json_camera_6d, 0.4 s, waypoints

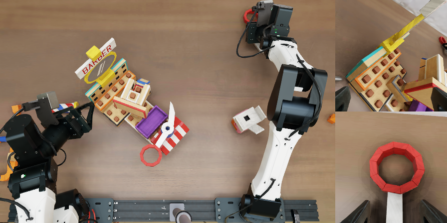R 310 -302 1010, -7 -49 87, 100 -8 3, 50. L -234 -9 761, 35 -64 68, 82 -13 -55, 79. Camera 896, 1 -29 -96
{"right": {"position": [0.310, -0.302, 1.010], "rotation": [-0.058, -0.866, -0.496, 0.996, -0.084, 0.029], "gripper": 0.050}, "left": {"position": [-0.234, -0.009, 0.761], "rotation": [-0.443, -0.759, -0.478, 0.824, -0.135, -0.551], "gripper": 0.079}}

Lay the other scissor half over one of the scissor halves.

{"right": {"position": [0.312, -0.295, 1.015], "rotation": [-0.055, -0.875, -0.482, 0.996, -0.082, 0.035], "gripper": 0.051}, "left": {"position": [-0.233, -0.009, 0.761], "rotation": [-0.443, -0.759, -0.477, 0.823, -0.135, -0.551], "gripper": 0.080}}
